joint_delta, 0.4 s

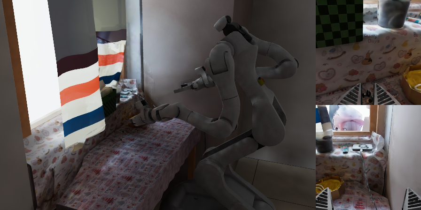R joints -128 4 9 -163 5 -16 5, 334 -275 217, 93 -4 -37, -4 -100 1, 119. L joints 72 5 11 -125 4 37 -11, 546 55 87, 84 -34 -42, -38 -93 0, 18. Camera -281 1666 847, 34 -87 -34, -93 -36 0

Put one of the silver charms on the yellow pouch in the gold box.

L465485553511524539514497
